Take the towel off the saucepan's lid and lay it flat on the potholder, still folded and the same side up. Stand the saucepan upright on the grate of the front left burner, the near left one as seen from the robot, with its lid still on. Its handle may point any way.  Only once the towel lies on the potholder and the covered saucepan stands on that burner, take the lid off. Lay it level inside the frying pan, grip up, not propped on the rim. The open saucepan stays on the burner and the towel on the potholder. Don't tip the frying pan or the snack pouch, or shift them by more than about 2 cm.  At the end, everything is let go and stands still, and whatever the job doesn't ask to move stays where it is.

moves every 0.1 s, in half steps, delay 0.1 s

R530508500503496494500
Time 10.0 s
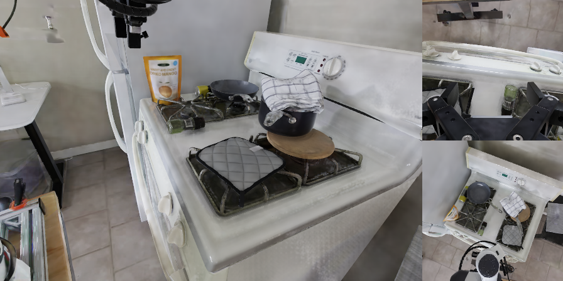C531 R460519363490599504554509416088e380456279

R558516501508490490500
R584522500509486486500
R599528496511484485500
R605530496512484484500
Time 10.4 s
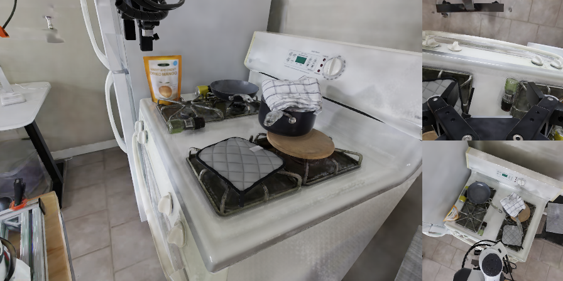C531 R468521364494600508558510419088e382455280

R604530495511484482500
R604528495511484482500
R604528495509484481500
R602526496511482482500
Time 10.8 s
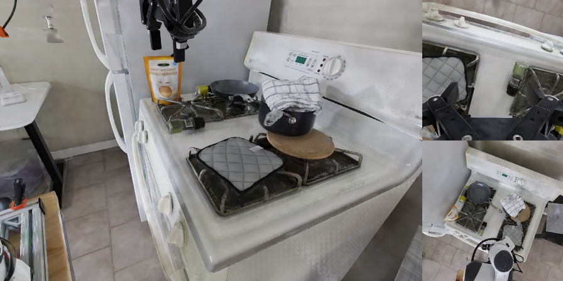C531 R481525364500599514564510424088e386454282

R604526495509482481500
R604526495509482481500
R602526493509484481500
R604528495511484482500
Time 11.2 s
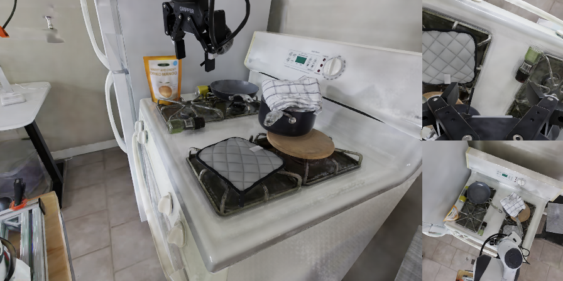C531 R495529364507598520570509430088e391453284

R602528496511482482500
R600526500512482484500
R600524506512484484492
R602524507513484485492
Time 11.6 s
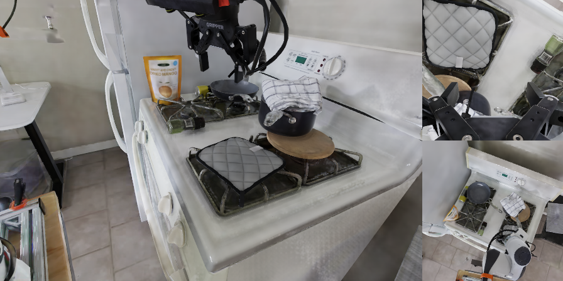C531 R511534363514596526577506436086e399452288

R601522510513484485493
R604526510513484485483
R603526512512486486483
R599526513510488488483
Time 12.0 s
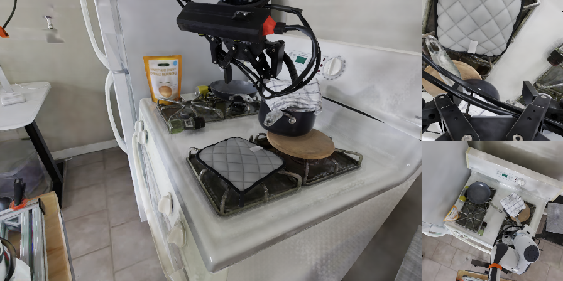C531 R524539362518593532581504442069e407452292

R577518513508490490493
R569514513508492490483
R560510513508492490483
R556506511508492490486
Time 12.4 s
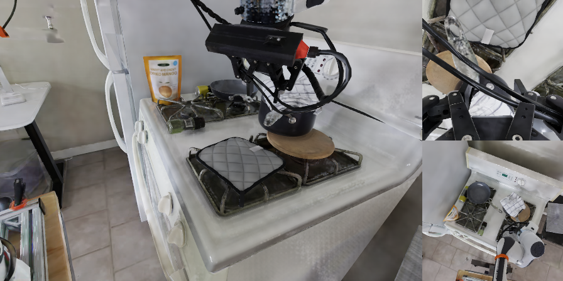C531 R534543363520591536584503445049e414453296

R551506508506494492500
R545504508505494493500
R539502507505496493500
R536500507505496493500
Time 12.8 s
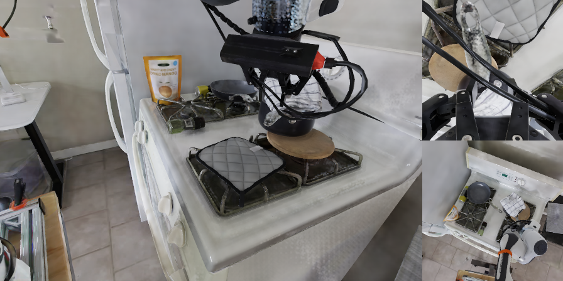C531 R539545363521590538585502448044e418454299

R534500507505496493500
R532500506505496493500
R532500506505496493500
R525498504503498494500
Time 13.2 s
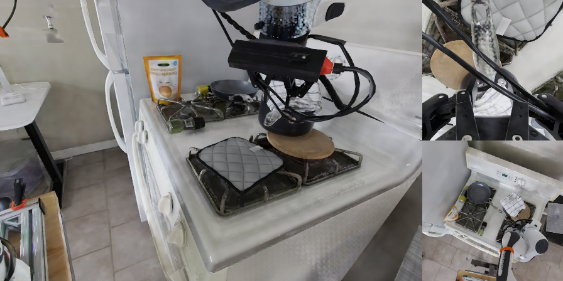C531 R541546364522589539586502449044e420454300

R522496504
R517494504
R515492502
R514492503
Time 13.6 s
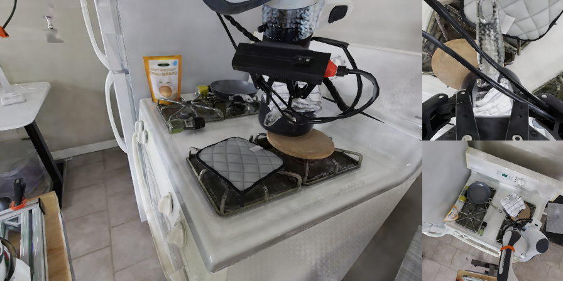C531 R542546364522589539586501449044e421455301

R514492503
R511494503
R507498502
R504500502
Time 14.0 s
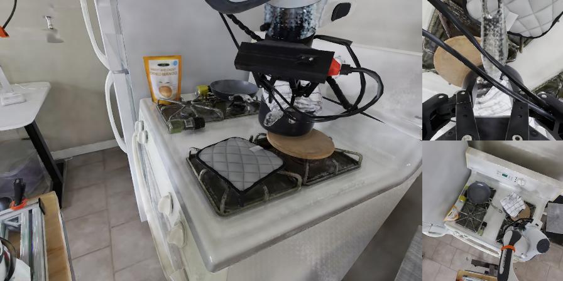C531 R544545364523589540586500449044e421455301

hold
hold
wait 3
R505524512
R510544520
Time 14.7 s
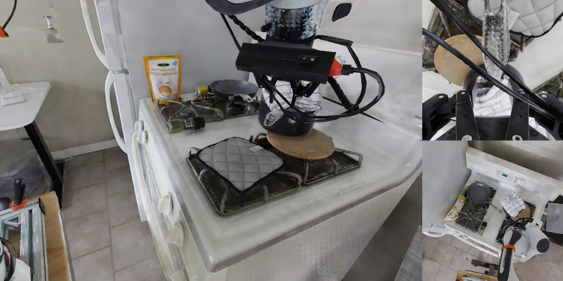C531 R544545365524588541586500449044e422455302

R512548522
R513552520
R513546520
R513538520
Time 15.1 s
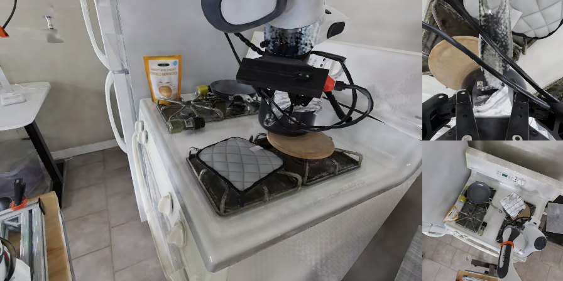C531 R546553367523588540586500449044e425457305

R511528517
R509522516
R506518513
R506516513
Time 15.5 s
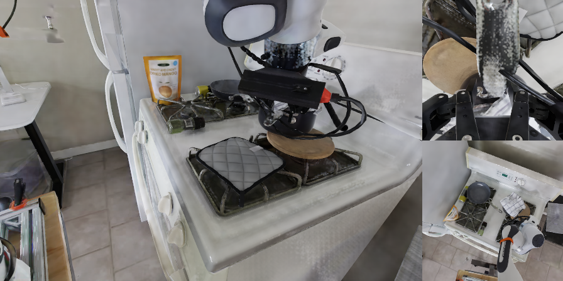C531 R547557369523589540586500449044e428458307

R505516512
R504518513
R504518513
R504514510
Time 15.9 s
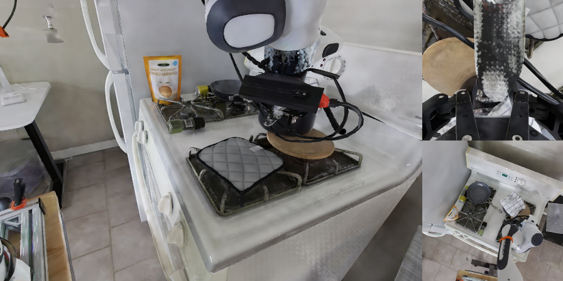C531 R548559370523589540586500449044e429459309

R502508509
R503502506
R500500506
R500498506
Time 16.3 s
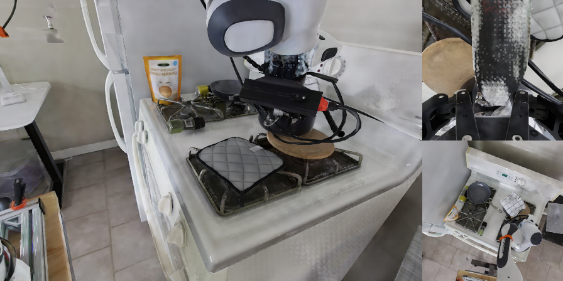C531 R548561371523589540586500449044e430459310

R498498504
hold
hold
hold
hold
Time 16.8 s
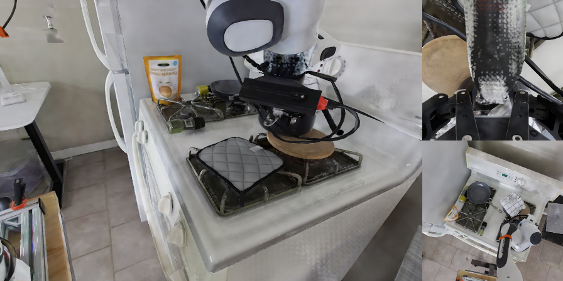C531 R548560372523588540586500450044e430459310

hold
hold
hold
hold
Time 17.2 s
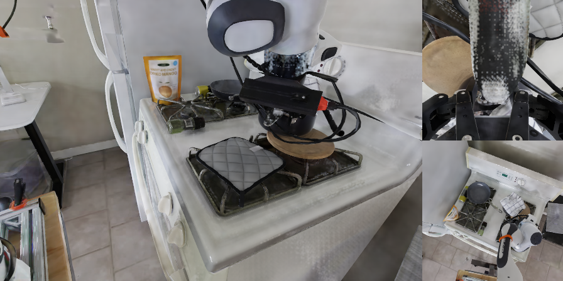C531 R548561371524588540586500449044e430459309

R499500501500500500460
R500500500500500500460
R500500500500500500460
R500500500500500500468
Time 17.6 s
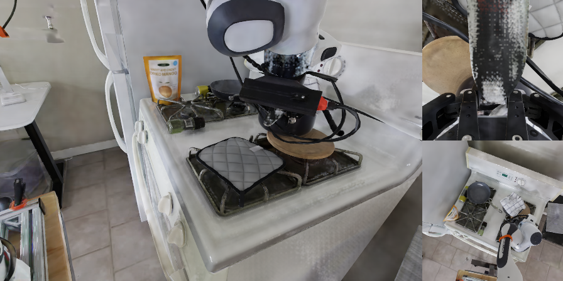C531 R548560372524588540586500449025e430459310

R499500499500500500475
R500500497500500500476
R500500497500500500476
hold
R500480497
R500460497
R500420497
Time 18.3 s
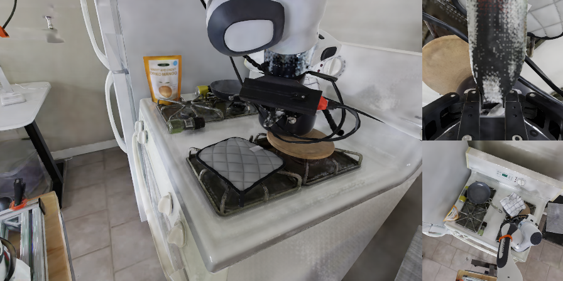C531 R548560372524588540586500449024e430459309

R500380497
R500346497
R501358501
R503342503504502496490
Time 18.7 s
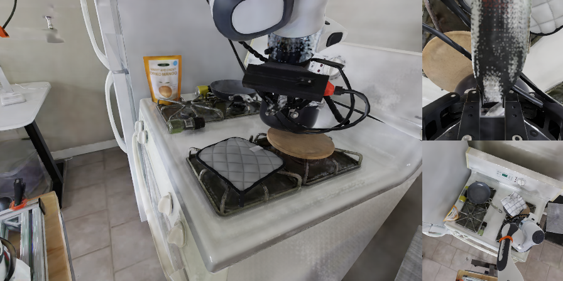C531 R548551371522589539587501450024e428458307

R500376503
R501406501
R503430500
R503446500
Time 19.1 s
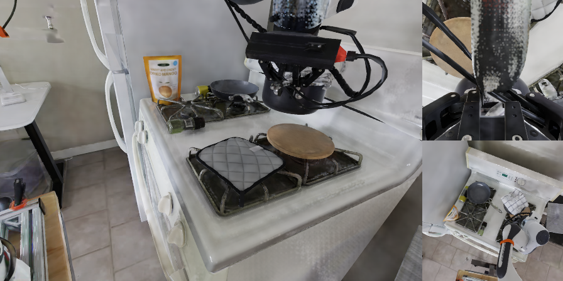C531 R548542371522589540587501451024e425457305

R503450500
R504448502
R504450502
R501460501
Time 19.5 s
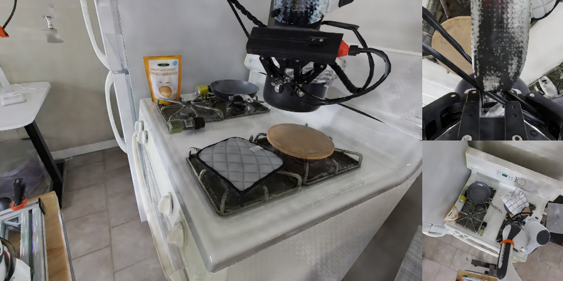C531 R549538371523589540586500450024e425456304

R499476501
R497494503
R497508503
R498512504
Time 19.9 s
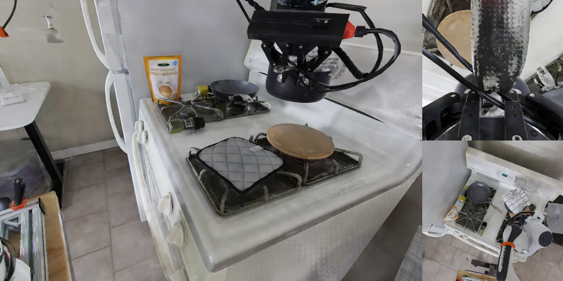C531 R548534371524588541586500450024e423456303

R500512503
R503510500
R504508499
R504504499
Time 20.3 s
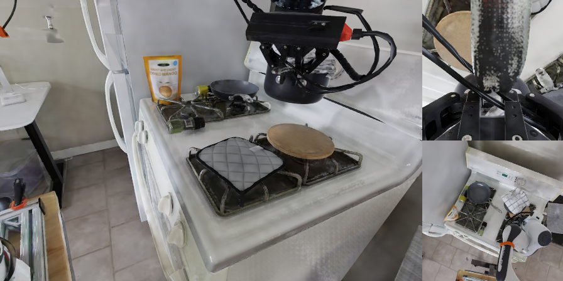C531 R548535371523589540586501450024e423456303

R504500499
R504498502
R504498502
R504498502
R477494516501496499490
R450490532501494499490
R426488543501490499490
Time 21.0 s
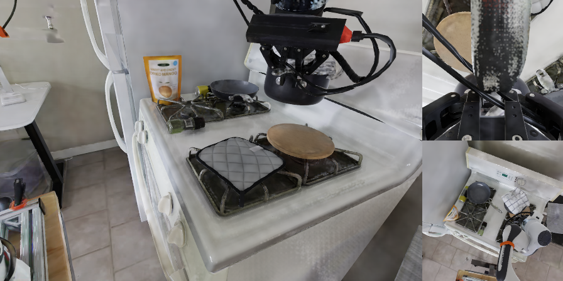C531 R547536373523589540587500450024e423456303

R429488535501492499490
R419488533501492499490
R415490532501494499490
R406492534500494500490
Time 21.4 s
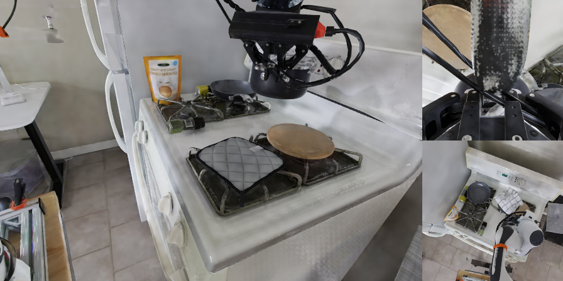C531 R538535380521589541589500455024e419454302

R424492526
R421496529501494499490
R419498530501492499490
R412500534501490499490
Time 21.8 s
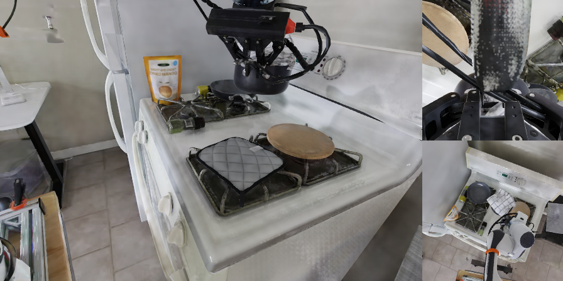C531 R527535386519589542591501458024e414453299

R427500526501492499490
R425500528501492499490
R424502529500492497490
R416504536500490497490
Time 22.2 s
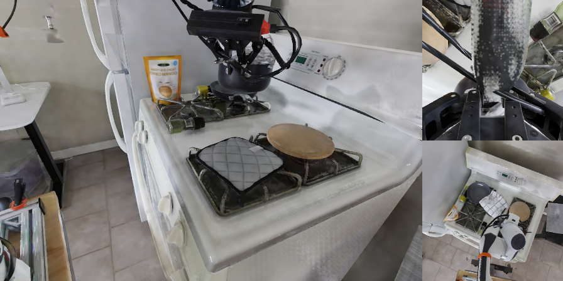C531 R516536392516589543593501463024e410453298

R431502528500492497490
R426502529501492499490
R426504529501492499490
R419506533501492499490
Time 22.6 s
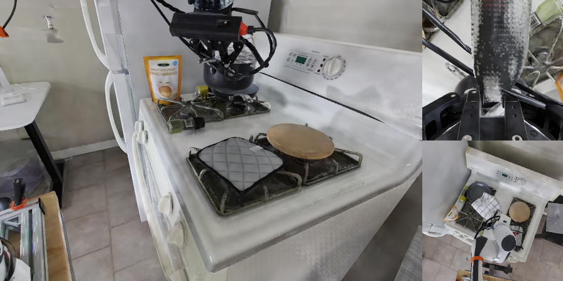C531 R506537398514589544595501468024e407452296

R434502525501494499490
R431510528501494499490
R431518528501494499490
R426524532501492499490
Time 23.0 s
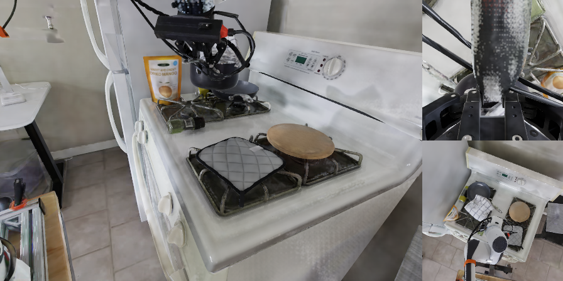C531 R496539404512589544596501473024e405452296

R425538533501494499490
R425548533501494499490
R436546528
R444554527503498500490
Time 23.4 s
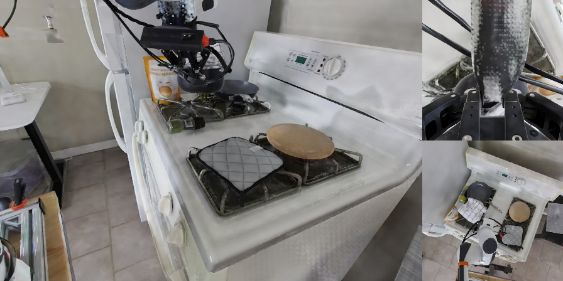C531 R485546409511589544597500477024e405452297

R454556526503498500490
R461554525
R469544520
R479538516504500502490
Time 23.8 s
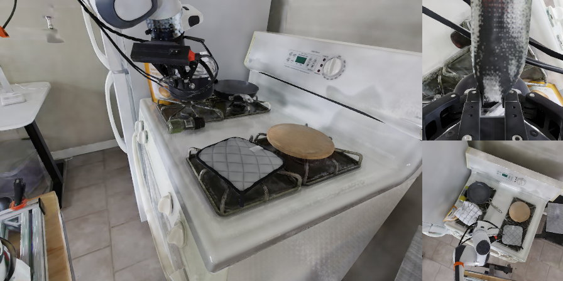C531 R478554412510589544598499479024e405452299

R488532511
R493528507
R496520504
R497518503
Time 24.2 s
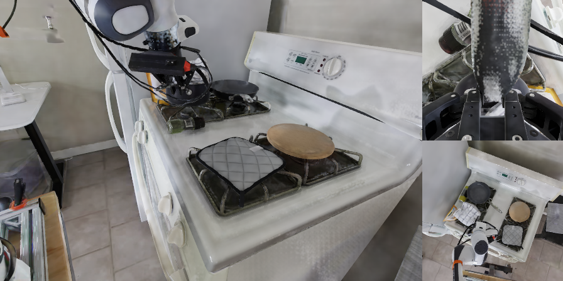C531 R477559414509589544598501478024e407453301

R499516501
R499516501
R499518501
R499518501
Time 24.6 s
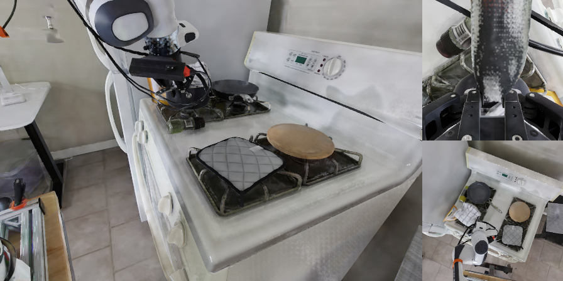C531 R477562414509589544597501478024e407453303

R499514501
R499510501
R497510500
R497508497
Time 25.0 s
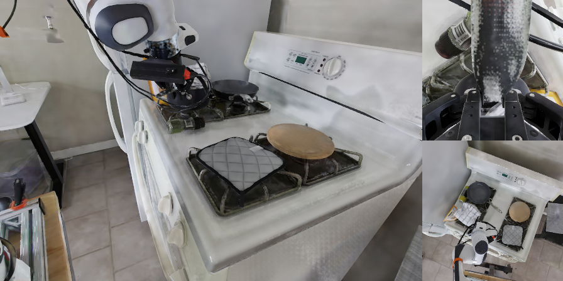C531 R477562414510589545597500478024e408453304

R497508497
R497508497
R497508497
R497508497
R496506498
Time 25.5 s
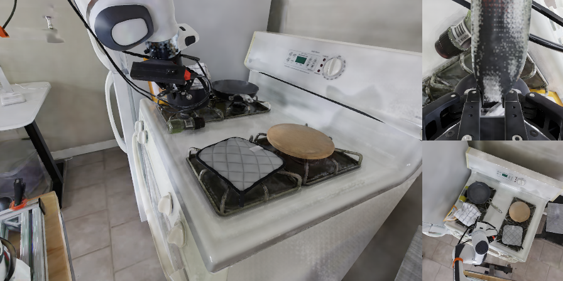C531 R477563414510588546598501478024e408453304

R496506498
R496506498
R496506498
R496506498499500499521
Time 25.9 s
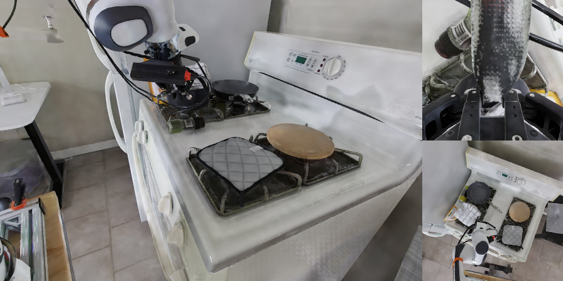C531 R477563414510588546598500478024e408453304

R497506497500500500521
R497504497499500501521
R495510491497500503514
R496512490496500504505
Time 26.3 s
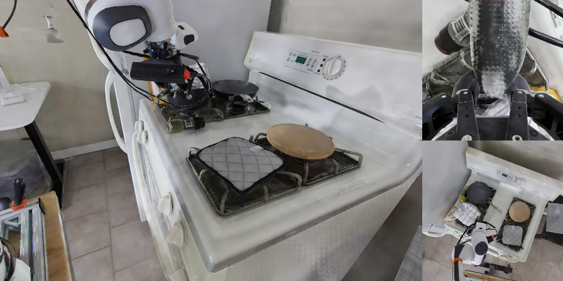C531 R477562415511587547598499478045e408453304

R496512490
R492470467497504506500
R487426447497510508500
R490410447501522513500
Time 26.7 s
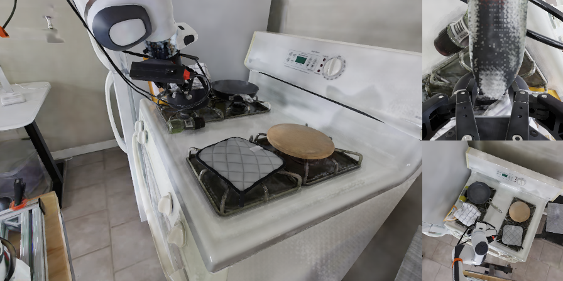C531 R477560414510588547597501477045e406453301

R492410453501532516500
R492440467502540520500
R494468478502546523500
R498488489500550524500
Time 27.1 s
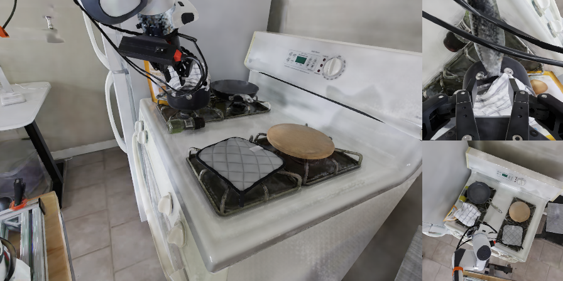C531 R476547410510587548591511461045e400452294

R502496493502552526500
R504496496502552526500
R507494499502552526500
R507490502503552527500
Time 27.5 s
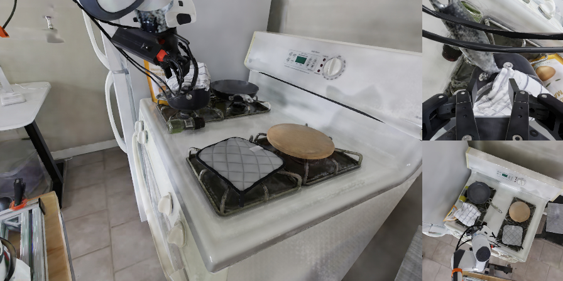C531 R476547409511587548576523440045e399452293

R508486506503552527500
R510484508503552527500
R508486509503552527500
R509486510503552527500
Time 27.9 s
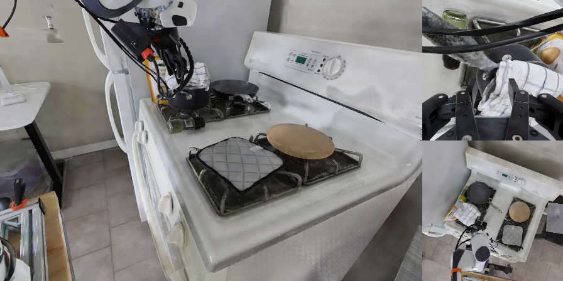C531 R477545410512587548555534424045e398452294

R509488510503552527500
R509488510503552527500
R511490512503552527500
R511490512503552530500
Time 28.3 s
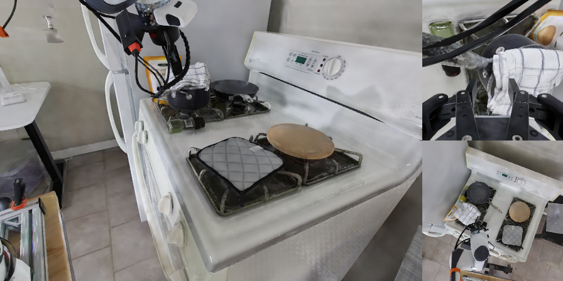C531 R477543411513587548532542415045e397452295

R514492512503552530500
R514492512502554528500
R513494515502554528500
R513494515502552528500
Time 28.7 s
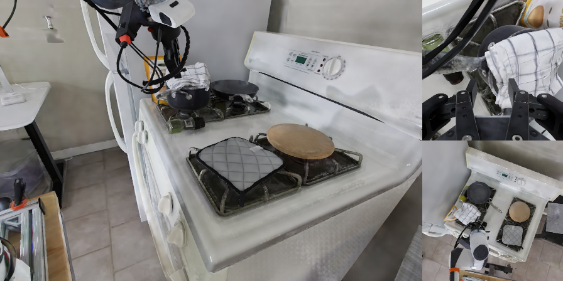C531 R478541413514587547500548412045e397452296

R513494515502552528500
R512496510500538521500
R511500509498522513500
R508502506497512508500
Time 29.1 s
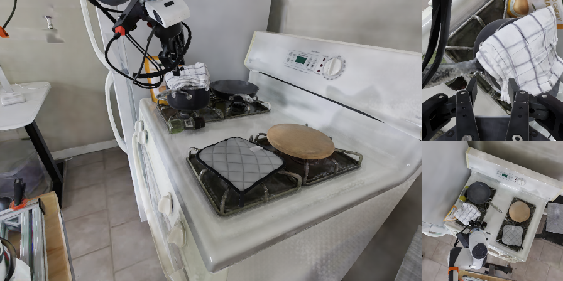C531 R479540414514587547477549416045e397452297

R508504503497506506500
R508504503496504504500
R508504503496504504500
R507502505
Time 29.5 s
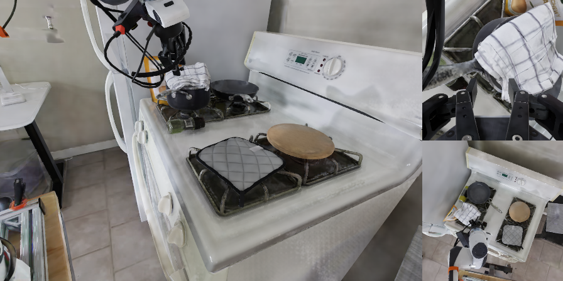C531 R479540414514588546475548416045e397452298

R504502504
hold
hold
hold
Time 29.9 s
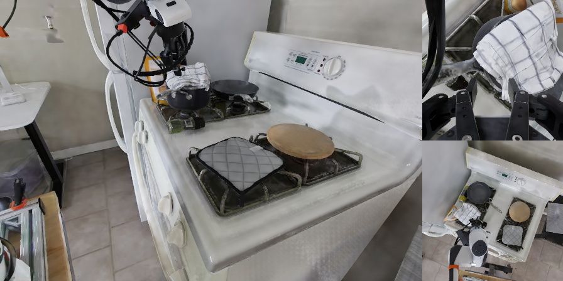C531 R480541415513588545473547416045e398452299

hold
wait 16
R502518511
R506530522
R510536532
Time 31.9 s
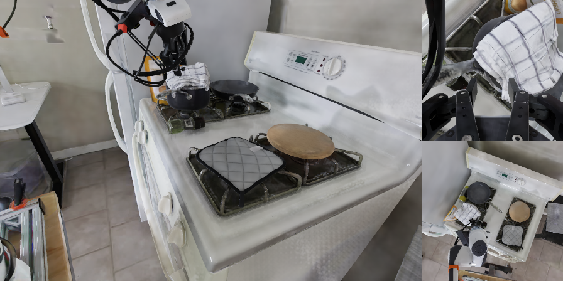C531 R480541415513589544474546415045e399452299

R513532532
R518530535
R520524536
R521520538
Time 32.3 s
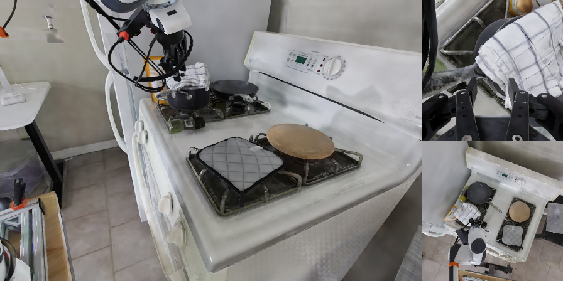C531 R479546417512589543474545415045e401452301

R519518539
R521516538
R520516536
R520516536
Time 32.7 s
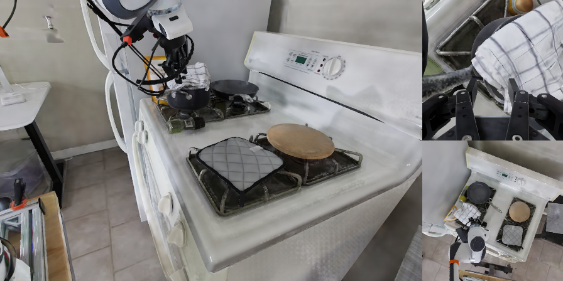C531 R480548419512589543474545415045e404453303

R518514535
R517510531
R516506526
R515504522
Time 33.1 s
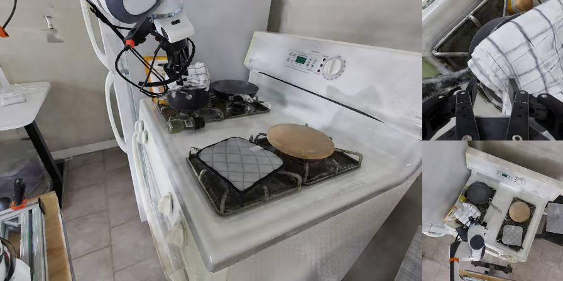C531 R481550421512589543474545415045e406453305

R513502520
R511502517
R509504513
R505502509
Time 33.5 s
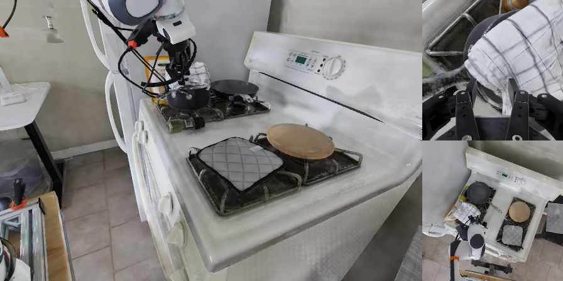C531 R482550423513589544474546415045e407453306

R503500506
hold
hold
R497498500
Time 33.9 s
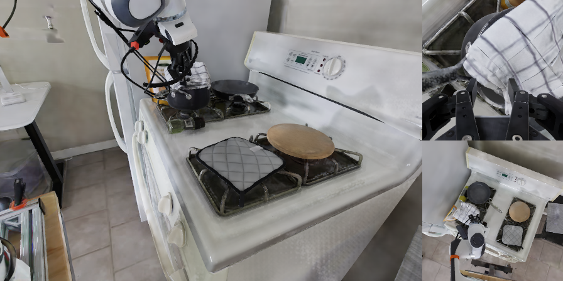C531 R483551423513588545474547416045e408453307

R496498498
hold
R499500496
R500500494
